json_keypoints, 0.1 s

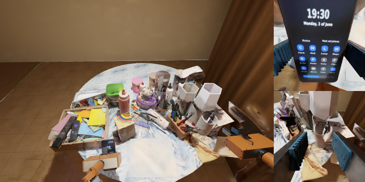R 405 -457 259, 88 9 -47, 10 -99 1, 37. L 346 163 100, 56 -1 -83, 10 -99 8, 76. Base. Camera 59 0 852, 73 1 -68, 0 -100 -1
{"right": {"points": [300.0, -468.0, 315.0, 402.4, -428.8, 258.5, 408.4, -485.7, 258.9]}, "left": {"points": [278.5, 164.5, 199.9, 350.3, 115.2, 104.2, 340.8, 210.9, 96.5]}, "base": [0.0, 0.0, 0.000]}

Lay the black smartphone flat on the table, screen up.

{"right": {"points": [299.9, -468.0, 314.9, 402.4, -428.6, 258.5, 408.4, -485.9, 258.9]}, "left": {"points": [271.3, 137.2, 217.3, 331.3, 86.1, 118.0, 328.7, 167.3, 108.4]}}
